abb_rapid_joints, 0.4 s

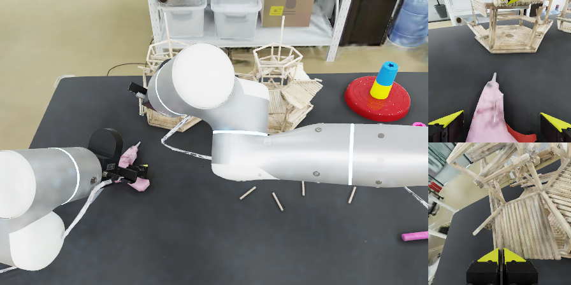R joints 0 -89 30 74 -124 45 108, 739 213 112, 60 42 -68, -4 -84 -54, 3. L joints -7 -51 40 111 35 118 6, 627 265 16, 66 -25 -71, -35 -94 0, 84. Camera 94 41 690, 67 2 -74, 0 -100 -2
T_ROB_R: MoveAbsJ [-0.2,-89.3,30.4,73.7,-124.3,45.2,108.2], vmax, fine, tool0;
T_ROB_R: g_MoveTo 3.1;
T_ROB_L: MoveAbsJ [-7.5,-51.3,40.1,111.0,35.3,118.0,5.9], vmax, fine, tool0;
T_ROB_L: g_MoveTo 84.3;

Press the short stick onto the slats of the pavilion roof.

T_ROB_R: MoveAbsJ [-0.1,-89.3,30.7,73.6,-124.2,45.0,108.0], vmax, fine, tool0;
T_ROB_R: g_MoveTo 16.5;
T_ROB_L: g_MoveTo 85.0;
